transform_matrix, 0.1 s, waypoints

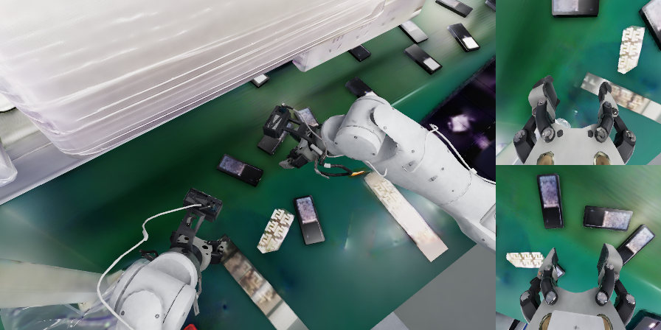R 513 -138 93, 43 25 -87, 49 -87 0, 79. L 442 140 100, 36 -44 -82, -82 -57 -6, 77. Camera 294 127 753, 34 -22 -92, -53 -85 0
right matrix: 0.758 0.493 0.428 0.513 0.428 -0.870 0.245 -0.138 0.493 -0.003 -0.870 0.093; gripper: 0.079
left matrix: 0.441 -0.820 0.364 0.442 -0.694 -0.569 -0.441 0.140 0.569 -0.058 -0.820 0.100; gripper: 0.077

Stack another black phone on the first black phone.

right matrix: 0.748 0.480 0.458 0.525 0.406 -0.877 0.255 -0.114 0.524 -0.005 -0.852 0.088; gripper: 0.078
left matrix: 0.442 -0.820 0.364 0.442 -0.694 -0.570 -0.441 0.140 0.569 -0.058 -0.820 0.100; gripper: 0.078
